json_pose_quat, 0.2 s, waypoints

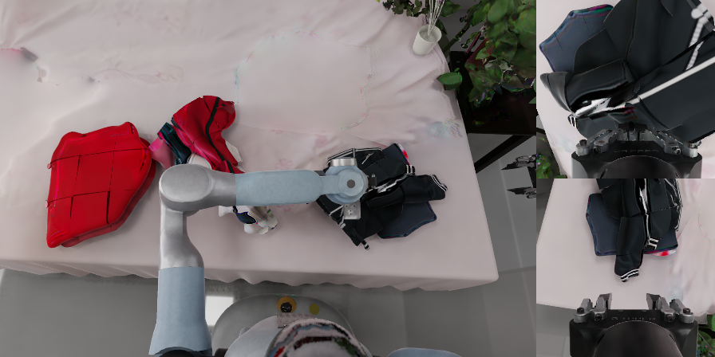R 440 -507 340, 25 7 -96, 93 27 27, 49. L 500 -222 130, 35 -41 -84, 8 91 -41, 10. Camera 122 59 1127, 35 1 -94, 4 -100 0
{"right": {"position": [0.440, -0.507, 0.340], "rotation": [0.081, 0.596, 0.792, 0.107], "gripper": 0.049}, "left": {"position": [0.500, -0.222, 0.130], "rotation": [0.183, 0.001, 0.960, -0.212], "gripper": 0.010}}

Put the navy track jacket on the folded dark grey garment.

{"right": {"position": [0.439, -0.507, 0.340], "gripper": 0.050}, "left": {"rotation": [0.183, 0.000, 0.960, -0.211], "gripper": 0.000}}
